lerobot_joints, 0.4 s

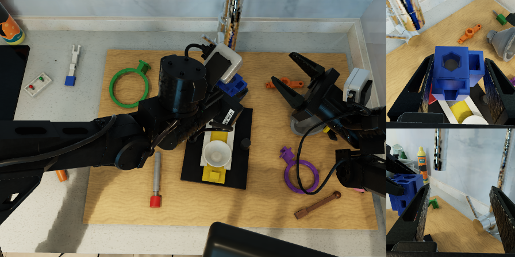R joints 21 131 -92 -78 50 8, 528 -22 221, 35 90 27, 93 -36 -2, 60. L joints -39 100 -74 -21 16 10, 476 68 213, 80 -39 -46, -45 -90 0, 46. Camera 194 62 706, 34 10 -93, 27 -96 0
{"right_j1.pos": 20.9, "right_j2.pos": 130.8, "right_j3.pos": -91.9, "right_j4.pos": -78.4, "right_j5.pos": 49.5, "right_j6.pos": 8.1, "right_grip.pos": 65, "left_j1.pos": -39.1, "left_j2.pos": 99.7, "left_j3.pos": -73.8, "left_j4.pos": -21.0, "left_j5.pos": 15.8, "left_j6.pos": 10.3, "left_grip.pos": 50}

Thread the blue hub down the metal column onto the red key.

{"right_j1.pos": 20.9, "right_j2.pos": 130.8, "right_j3.pos": -91.9, "right_j4.pos": -78.4, "right_j5.pos": 49.5, "right_j6.pos": 8.1, "right_grip.pos": 65, "left_j1.pos": -38.5, "left_j2.pos": 100.7, "left_j3.pos": -71.8, "left_j4.pos": -23.9, "left_j5.pos": 15.2, "left_j6.pos": 10.4, "left_grip.pos": 35}
